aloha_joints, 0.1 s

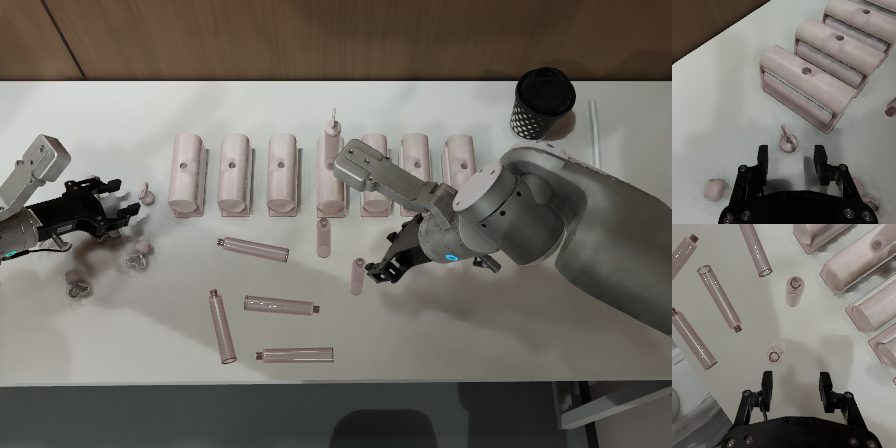R joints 90 43 -94 -101 94 62 -6, 451 -72 127, 22 34 -91, 83 -56 -1, 43. L joints -79 60 114 -68 -77 -9 -36, 561 305 53, 57 -63 -53, -75 -67 -1, 43. Camera 146 3 872, 42 -1 -91, 1 -100 2
[-1.373, 1.047, 1.992, -1.186, -1.342, -0.150, -0.632, 0.62, 1.562, 0.754, -1.647, -1.760, 1.644, 1.076, -0.096, 0.62]

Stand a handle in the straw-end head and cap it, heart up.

[-1.353, 1.044, 1.991, -1.160, -1.358, -0.175, -0.655, 0.62, 1.664, 0.735, -1.764, -1.771, 1.662, 1.019, -0.058, 0.61]
